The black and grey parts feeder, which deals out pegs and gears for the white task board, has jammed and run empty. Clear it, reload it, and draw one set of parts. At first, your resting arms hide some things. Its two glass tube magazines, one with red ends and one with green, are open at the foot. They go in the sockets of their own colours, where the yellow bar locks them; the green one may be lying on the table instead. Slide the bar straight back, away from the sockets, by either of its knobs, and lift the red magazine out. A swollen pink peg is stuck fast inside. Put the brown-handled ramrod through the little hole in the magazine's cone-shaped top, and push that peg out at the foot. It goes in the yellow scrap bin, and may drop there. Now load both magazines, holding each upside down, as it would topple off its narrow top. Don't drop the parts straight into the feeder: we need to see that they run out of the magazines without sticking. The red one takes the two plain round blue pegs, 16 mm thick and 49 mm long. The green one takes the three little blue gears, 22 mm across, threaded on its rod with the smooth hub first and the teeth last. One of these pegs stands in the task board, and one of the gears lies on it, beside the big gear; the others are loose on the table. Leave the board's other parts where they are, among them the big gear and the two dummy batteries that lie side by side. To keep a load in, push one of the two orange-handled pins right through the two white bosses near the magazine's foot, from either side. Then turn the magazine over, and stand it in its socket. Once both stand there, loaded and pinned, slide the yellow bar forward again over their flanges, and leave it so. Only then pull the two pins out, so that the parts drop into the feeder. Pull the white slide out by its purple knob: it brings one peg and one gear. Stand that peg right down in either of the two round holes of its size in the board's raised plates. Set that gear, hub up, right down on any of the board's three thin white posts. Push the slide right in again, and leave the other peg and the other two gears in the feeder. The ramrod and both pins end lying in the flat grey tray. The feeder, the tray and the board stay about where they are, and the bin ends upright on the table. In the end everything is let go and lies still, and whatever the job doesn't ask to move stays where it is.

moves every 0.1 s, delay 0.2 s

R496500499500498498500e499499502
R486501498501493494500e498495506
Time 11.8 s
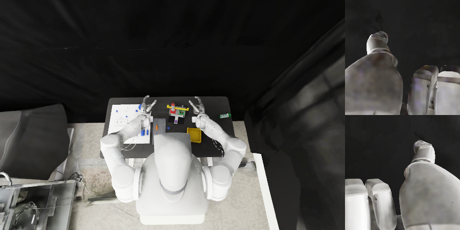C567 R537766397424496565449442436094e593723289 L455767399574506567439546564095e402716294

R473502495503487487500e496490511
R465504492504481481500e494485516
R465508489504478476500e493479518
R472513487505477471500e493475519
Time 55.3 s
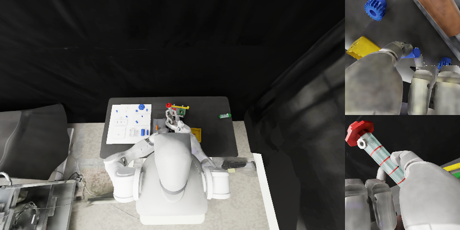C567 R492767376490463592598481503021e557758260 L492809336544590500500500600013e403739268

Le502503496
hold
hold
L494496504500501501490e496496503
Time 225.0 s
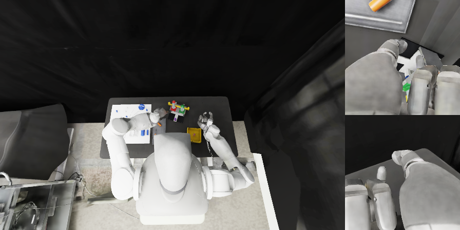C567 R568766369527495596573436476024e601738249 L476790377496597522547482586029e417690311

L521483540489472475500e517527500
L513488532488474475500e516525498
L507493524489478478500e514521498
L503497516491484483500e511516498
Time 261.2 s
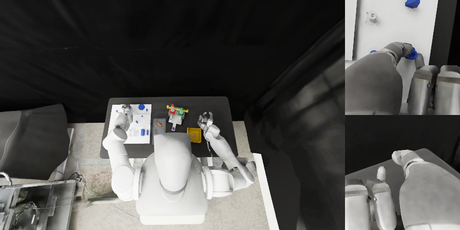C567 R568766369527495596573436476025e601738249 L384805393429560538547500588011e409710302

L499502501497500494491
L499502500496500492491
L499502500495500491491
L499502500495500491491
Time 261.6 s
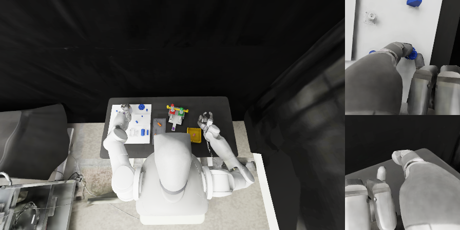C567 R568766369527495596573436476025e601738249 L383805393434567535547500588011e410712302

L500502500497500495491
hold
hold
hold
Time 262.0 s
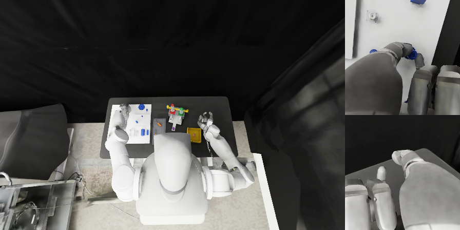C567 R568766369527495596573436476025e601738249 L383806393441575531547500588011e411714301

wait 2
L500501500499500497491
L499502500497500495491
L500502499498500497491
L502502499
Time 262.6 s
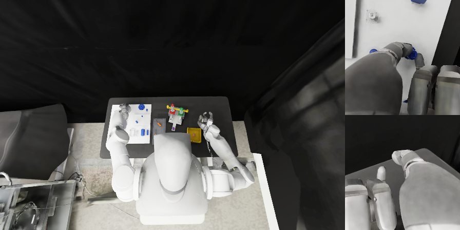C567 R568766369527495596573436476025e601738249 L383806394443577530547500588011e412715301

L500500500500500500518
L500501500500500500518
L500501500500500500513
hold
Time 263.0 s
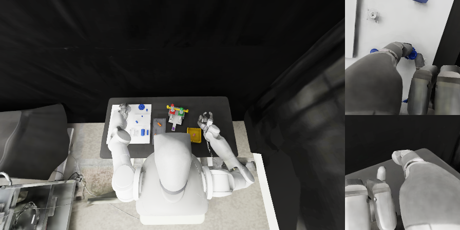C567 R568766369527495596573436476025e601738249 L383806393445578529547500589017e414718301

hold
hold
hold
L500494500
L500488500
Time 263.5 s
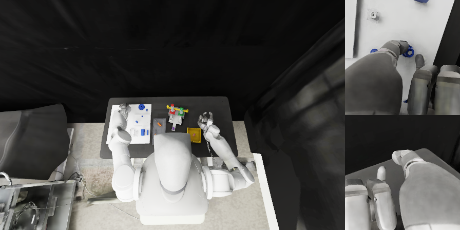C567 R568766369527495596573436476025e601738249 L383807393445578529547500588024e414717301

L495482501
L497484501
L498489501
L498490501
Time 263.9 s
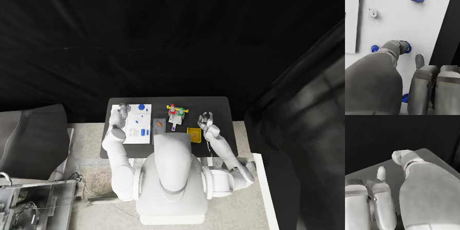C567 R568766369527495596573436476025e601738249 L383802393445578529547500588024e408709302

L499487500
L498484501
L498485501
L498490500
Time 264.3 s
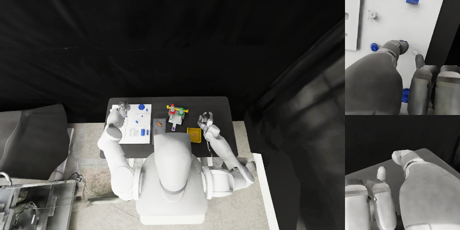C567 R568766369527495596573436476025e601738249 L383797393445578529547500588024e404704302

L498496500
hold
hold
hold
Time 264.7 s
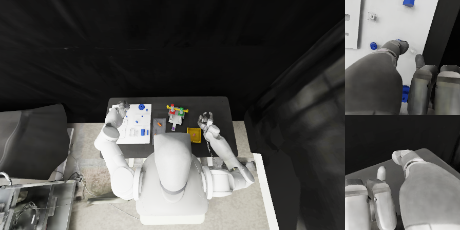C567 R568766369527495596573436476025e601738249 L383794393445578529547500588024e402700301

hold
L505502498499499499500e500500500
L521507493497497495500e498499499
L541510487495495491500e495497497
L557507483493495489500e493496496
L568498483492496488500e492495495
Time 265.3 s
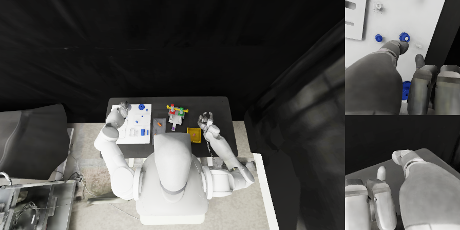C567 R568766369527495596573436476025e601738249 L390796391448582525544501590024e401700301

L569488483493497488500e491495494
L563481484494499490500e491495494
L548479488496500493500e493496496
L530485493498501496500e496497497
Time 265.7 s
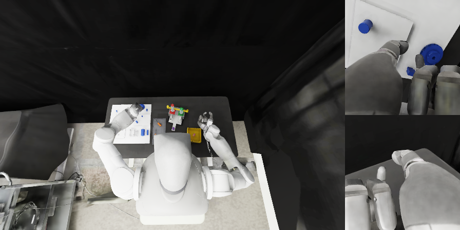C567 R568766369527495596573436476025e601738249 L419794383462592513540503592024e398698299

L509494498e498499499
hold
hold
hold
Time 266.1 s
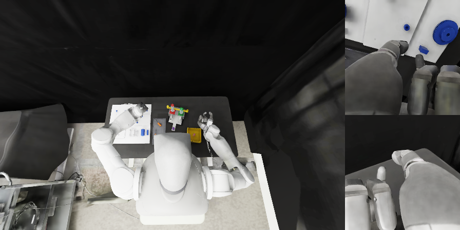C567 R568766369527495596573436476025e601738249 L429789381467594511540504591024e397697298

hold
L521506494499502498500e505505502
L574521477497506493500e517519508
L628532451496510488500e531535511
L651529429494511484500e539543509
L633515426493509485500e537540504
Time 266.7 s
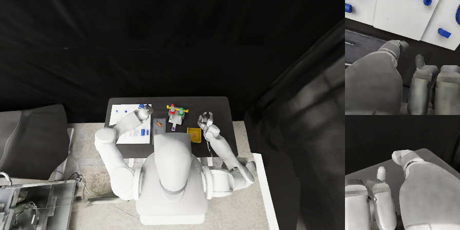C567 R568766369527495596573436476025e601738249 L451795374474596510546503589024e401702300

L587504446495505489500e526528500
L534500477498502495500e510511499
L506500496
hold
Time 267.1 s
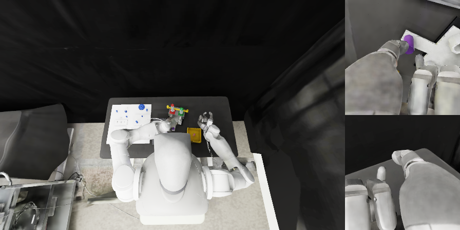C567 R568766369527495596573436476025e601738249 L496800349493600505555500583024e414716302

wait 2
L500506500500500500508
L499512499501500500508
L500514498
L500509499
